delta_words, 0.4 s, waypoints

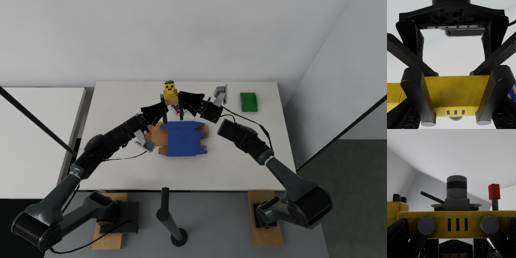R -31 592 428, -91 -20 35, -4 91 42, 94. L -95 600 401, 83 -18 52, -7 90 42, 68. Camera 1014, 0 88 48, 100 0 0

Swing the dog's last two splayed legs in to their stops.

R near 1 tipaway 0 close 38 L right 1 near 2 tipaway 0 close 27
